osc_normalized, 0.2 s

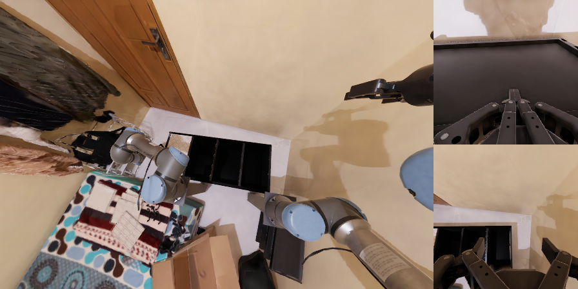R 374 -362 1275, 49 1 -87, -1 -100 -1, 88. L 337 786 269, 10 -40 -91, 99 1 10, 1. Camera 71 -20 1598, 31 15 -94, 18 -98 -10

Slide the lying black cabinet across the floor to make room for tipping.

[0.000, 0.000, 0.000, 0.000, 0.000, 0.000, -1.00, 0.058, -0.020, -0.003, 0.000, 0.000, 0.000, 0.99]
